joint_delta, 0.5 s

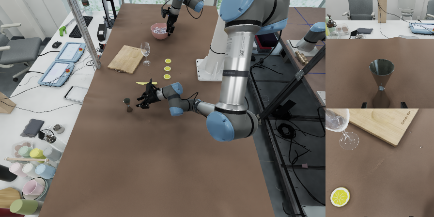R joints 29 -78 126 -89 97 56, 382 -243 191, 25 6 -97, 24 -97 0, 60. L joints -31 -93 -89 -152 -57 -64, 568 438 95, 85 -1 -53, -1 -100 0, 51. Camera 373 1104 1015, 2 -56 -83, -100 -4 0

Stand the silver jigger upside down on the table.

R501500500501501500501 L459424619446463520501
